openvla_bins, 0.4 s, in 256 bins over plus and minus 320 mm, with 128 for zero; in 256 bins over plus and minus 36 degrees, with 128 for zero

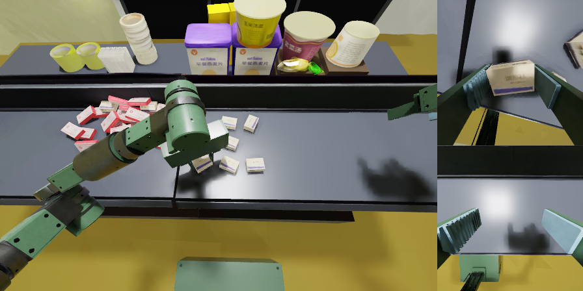R 452 -72 399, 2 11 99, 100 2 -3, 86. L -52 48 527, 2 45 89, 92 -36 16, 56. Base. Head 14 41. Camera 520, -2 -46 -89

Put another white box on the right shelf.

128 128 128 128 128 128 255 127 129 131 126 128 129 147 128 128 128 128 128
